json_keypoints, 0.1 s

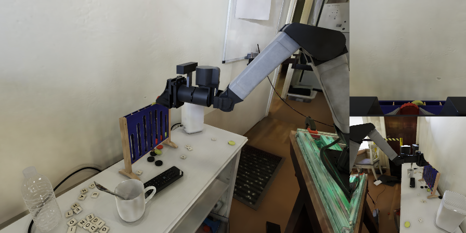R 596 -27 274, 98 -22 0, -22 -98 0, 29. Camera 318 567 504, 32 -85 -41, -94 -35 0
{"arm": {"points": [478.8, -0.6, 274.3, 601.2, -2.7, 274.2, 590.7, -50.3, 274.0]}}

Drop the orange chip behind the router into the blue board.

{"arm": {"points": [496.1, 1.9, 275.0, 617.8, -3.5, 274.4, 608.8, -44.4, 274.2]}}
